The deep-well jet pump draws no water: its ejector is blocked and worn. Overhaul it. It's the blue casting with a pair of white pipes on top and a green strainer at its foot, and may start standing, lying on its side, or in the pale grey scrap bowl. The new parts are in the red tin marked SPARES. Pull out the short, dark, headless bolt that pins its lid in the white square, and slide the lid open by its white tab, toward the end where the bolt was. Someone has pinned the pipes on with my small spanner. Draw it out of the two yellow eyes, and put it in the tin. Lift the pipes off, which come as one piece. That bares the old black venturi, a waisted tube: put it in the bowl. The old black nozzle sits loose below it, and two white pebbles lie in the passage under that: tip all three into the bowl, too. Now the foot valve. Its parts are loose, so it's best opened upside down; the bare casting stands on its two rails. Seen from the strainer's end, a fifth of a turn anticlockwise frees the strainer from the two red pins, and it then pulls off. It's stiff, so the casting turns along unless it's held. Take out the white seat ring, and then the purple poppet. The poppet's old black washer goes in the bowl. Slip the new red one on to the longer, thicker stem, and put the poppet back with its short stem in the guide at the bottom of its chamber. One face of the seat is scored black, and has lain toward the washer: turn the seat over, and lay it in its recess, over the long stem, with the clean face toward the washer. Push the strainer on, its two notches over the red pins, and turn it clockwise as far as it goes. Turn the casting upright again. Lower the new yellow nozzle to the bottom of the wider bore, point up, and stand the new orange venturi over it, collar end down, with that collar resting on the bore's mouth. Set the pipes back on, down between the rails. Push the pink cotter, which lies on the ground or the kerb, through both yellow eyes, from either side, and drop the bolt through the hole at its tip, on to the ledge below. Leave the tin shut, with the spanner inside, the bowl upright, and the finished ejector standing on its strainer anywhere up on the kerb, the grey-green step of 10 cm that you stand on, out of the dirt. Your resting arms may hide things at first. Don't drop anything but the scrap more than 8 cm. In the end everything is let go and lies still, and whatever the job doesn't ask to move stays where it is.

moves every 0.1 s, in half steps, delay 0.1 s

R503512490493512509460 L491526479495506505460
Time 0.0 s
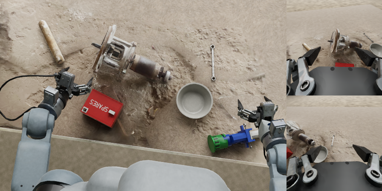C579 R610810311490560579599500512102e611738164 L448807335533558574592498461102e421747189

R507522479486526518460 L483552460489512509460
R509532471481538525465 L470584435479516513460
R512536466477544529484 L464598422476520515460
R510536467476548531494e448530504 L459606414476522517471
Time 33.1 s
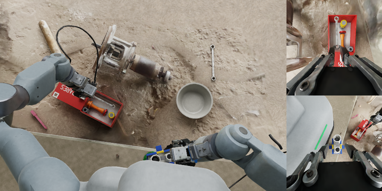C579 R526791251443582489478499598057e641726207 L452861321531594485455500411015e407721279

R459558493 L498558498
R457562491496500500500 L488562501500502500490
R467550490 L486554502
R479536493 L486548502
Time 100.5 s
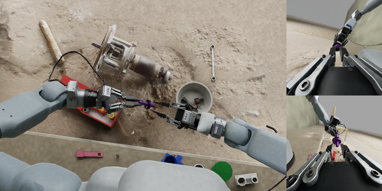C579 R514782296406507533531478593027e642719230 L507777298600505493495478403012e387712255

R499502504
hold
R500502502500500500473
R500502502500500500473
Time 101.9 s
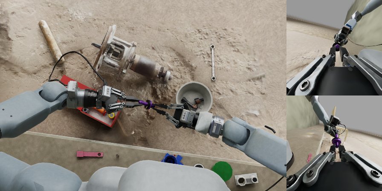C579 R513782296406507533531478593010e641722228 L507777298600505493495478403013e387712255

L500500500500500500514
hold
hold
hold
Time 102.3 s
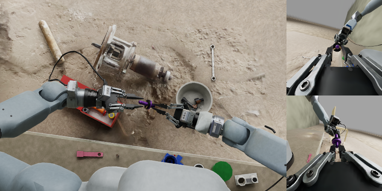C579 R513782297406507533531478593010e641722228 L507777298600505493495478403027e386712254

hold
R532504498 L474500499
R564508496500502500490 L448498502
R583554506501512490491 L425528509506504515520
R580590512500520484491e501512456 L421554512512508529520
R576610511500524482491e492526455 L433584514518512544515
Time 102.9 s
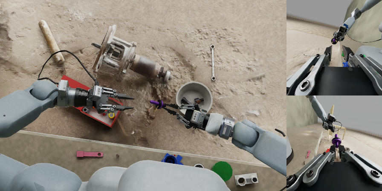C579 R524787297408510538534476591010e643720224 L497780298599511491493480402038e385709253

R576614515500526482491 L449606514521516556500e498494498
R572614513500526480491 L461608513521518556500e502504502
R572614513500526480491 L466602516523518554500
R574612513500524482491 L467604512523518554500
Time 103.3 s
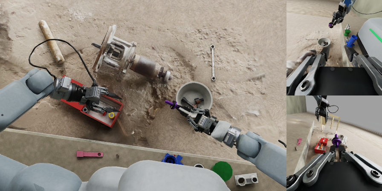C579 R539809301418521554547470583010e641725218 L486803300585550484487490401047e384707254

R574614513498524480491e472544471 L467604510523518554500
R576614515500524480491e468548470 L466606506521520556500
R576612515500526482491 L468604506521520556500
R578616513500526480491 L470604506523520554500e533546526
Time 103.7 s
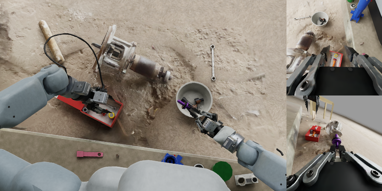C579 R553831304432530567556463574010e635733214 L477826302554583486476499403047e388710258

R576616511500526480491 L468606502521520554500e542556527
R576614511500526480491 L470608500519518554500
R578614513500524480491 L468610502521518556500
R570598510498520482491 L468594500518516548500
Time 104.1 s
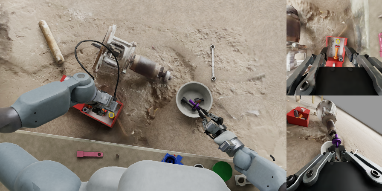C579 R567853308450537578563455563010e626744214 L469848305515599496462502408047e397721265

R559580507498518484491e443544499 L471578497513514539500
R535544504499510492491e465526494 L478544501507506521500
R516518498 L492516499501502508500e512516497
R508502499 L490502503
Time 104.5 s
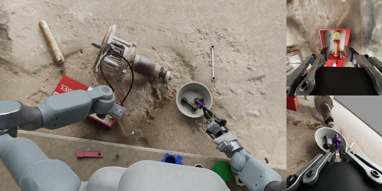C579 R576865309460542582566450557010e617751214 L466861305493600504454501411047e406729270

hold
hold
hold
R504500503491492489491 L496524500
R505498507483482478491 L494546501
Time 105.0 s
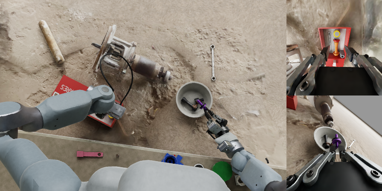C579 R576866309460544581564450558010e618750215 L465862305493600504454501411047e407731269

R507484521480478472491 L490564499500502504500
R497482523478474472491 L488570499
R491478523478474470491 L488568499
R493478523480474468491 L484564500500500504500
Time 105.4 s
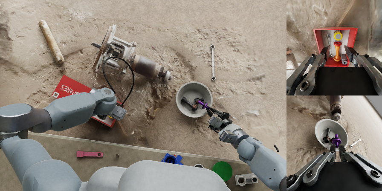C579 R579867311461565565543450575010e628741218 L465874306492600505453501412047e413736269

R487474524482474468491 L486548500e524530485
R489476524482474468491 L490534497e518524486
R487476524484474466491 L492518499
R487476524485474463491 L496506502
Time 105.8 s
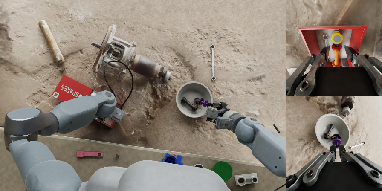C579 R579864314469582548516455588010e633734226 L463882305491599505453500412047e417741267

R481476523488474465491 L500502502500500500460
R477478523490474465491 L500500502500500500460
R478482519491474463491 L500500502500500500463
R476484519491474461491 L500500502500500500467
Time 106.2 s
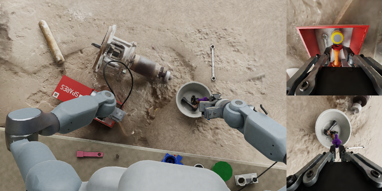C579 R577861317486593535489464592010e631732237 L463883305491599505453500412034e418742267

R478486515492476465491e465506557 L500500502500500500467
R480486517494476468491e464508549 L500500502502500500467
R489492507498488482491
R493496505499496494491
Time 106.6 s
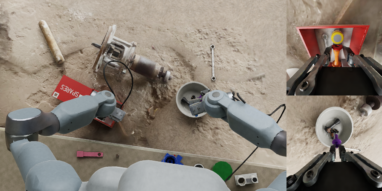C579 R574858320503596529467474591010e625733248 L463883305491599505453500412034e418742267

R504502500
hold
hold
hold
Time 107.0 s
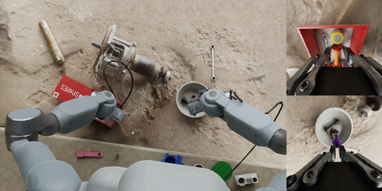C579 R574858320505596528465475590010e624733249 L463883306491599505453500412034e418742267

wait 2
R501498524502510504491
R504496548503522508490
R508494580503536512490
R512496597504544514490
R513494609506546513490
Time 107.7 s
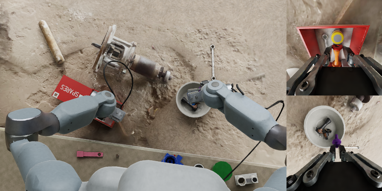C579 R573858330503596529483472595010e620735252 L463883306491599505453500412034e418742267

R517494609504548514490e439530528
R515496591503540510490e444526523
R514500567503532508490
R512504531500518504490
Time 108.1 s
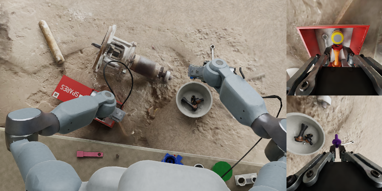C579 R575856350504595531513469594010e609740257 L463883306491599505453500412034e418742267

R509500511500506502490
R504500500
hold
hold
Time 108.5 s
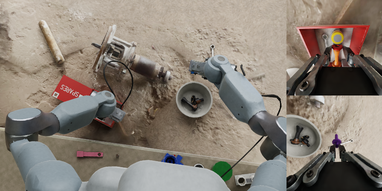C579 R576857353504595531518469593010e608741258 L463883306491599505453500412034e417742267

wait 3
R480476484502500518490 L500476500
R458452467502500534490 L500452500
R442426451504500550490 L500438504
R416410442508498564490 L507434505
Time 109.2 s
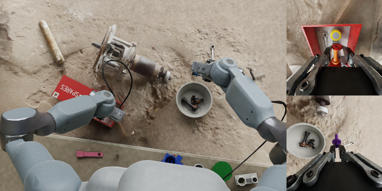C579 R573852349493595531522471593010e613740253 L462879305490599505453500412034e415740267

R418406436508500566490 L509426505
R419406433508500564490 L509418505500500498490
R419406433512502561490 L527400521489488477490e450460484
R423408433513508559490 L545386539481476458490e445456477
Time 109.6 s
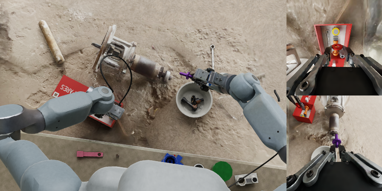C579 R554831336447577537535480592010e627739232 L464863305493600502455499411034e406732267

R421410429513512555490 L544376563482468450490
R421410429515514553490 L545380559480470450490
R419408429516516552490e491514396 L541382557478470450490
R421412427516520550490e479518396 L540384562478468450490
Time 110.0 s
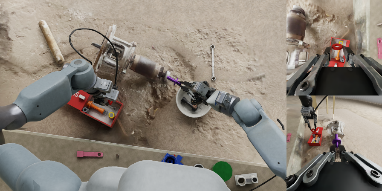C579 R541814325428550548548486587010e631739215 L473842311525596489470496405034e398725264

R421410427516524550490 L533390558478468452490
R421410427516526550490 L535394554478468452490
R430424436513522543490 L533404542478468450490e500514482
R441438445510516535490 L532412530476468451490e501522476
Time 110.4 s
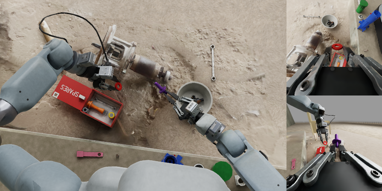C579 R524793310426512567567496574010e625743194 L484815322565574483491485402033e396723262

R468468470506508517490 L534426516474468451490
R486494488 L535432510476470451490
L534442498476470451490
Re491504491 L535446492474470451490
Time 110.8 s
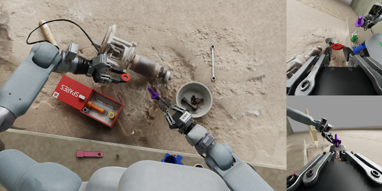C579 R518788305429501571571502571010e620745188 L492798326590542490504468405033e397728256

Re491504491 L536456481474470451490
L536460478474470451490
L535464470474470451490
L536464467474472449490
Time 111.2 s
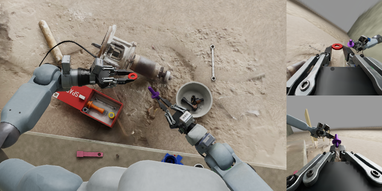C579 R518787305429501571571501571010e619745187 L499787324600506507509449415033e398735246

L538464465474472449490
L538464467474470449490
L533468470479476456490
L529474472481480464490
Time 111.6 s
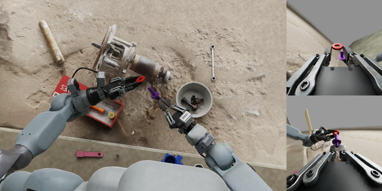C579 R518787305429501571571501571010e619745187 L506780318592474529504432427033e404744233

L513484488492488481490
L507494493497498494490
L498496502
hold
